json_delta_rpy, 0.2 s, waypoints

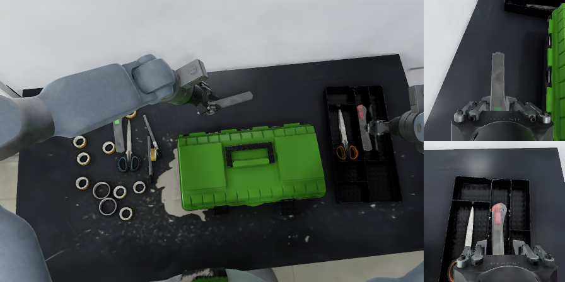R 433 -507 72, 33 -1 -95, -3 -100 0, 45. L 546 -81 82, 12 -52 -85, -98 -19 -2, 27. Camera 145 -18 1014, 30 -3 -95, -11 -99 0

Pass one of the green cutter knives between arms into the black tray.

{"right": {"position": {"x": 0.1, "y": -0.1, "z": 0.0}, "grip": 0.45}, "left": {"position": {"x": 0.5, "y": -17.6, "z": -7.7}, "rotation": {"roll": 2.6, "pitch": 1.4, "yaw": -4.5}, "grip": 0.00}}
